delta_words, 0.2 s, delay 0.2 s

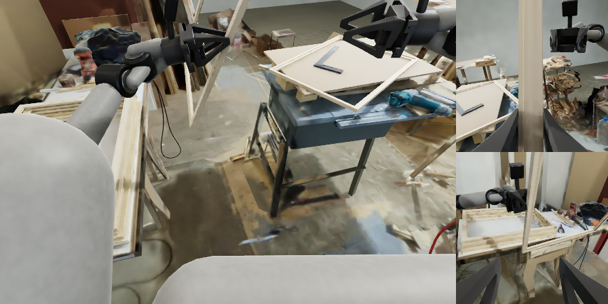R 232 156 474, -97 7 21, 21 -8 97, 55. L -11 190 522, 98 -15 14, 16 12 -98, 22. Base. Camera 498, -1 73 69, 100 1 0

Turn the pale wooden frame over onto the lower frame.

R left 52 up 29 away 8 tipaway 3 ccw 8 tipleft 2 open 1 L right 43 up 19 near 14 tipaway 2 cw 9 tipright 15 close 22
